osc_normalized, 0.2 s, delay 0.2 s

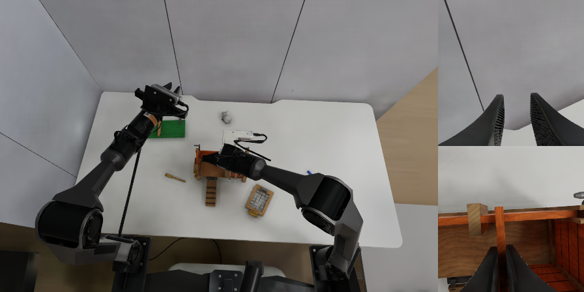R 303 12 124, 34 0 -94, -2 -100 -1, 6. L 456 189 312, 90 -36 -23, -39 -92 -9, 23. Camera -32 36 968, 42 1 -91, 4 -100 1

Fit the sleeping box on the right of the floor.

[0.000, 0.000, -0.026, 0.000, 0.000, 0.000, 1.00, 0.000, 0.000, 0.000, 0.000, 0.000, 0.000, 0.53]
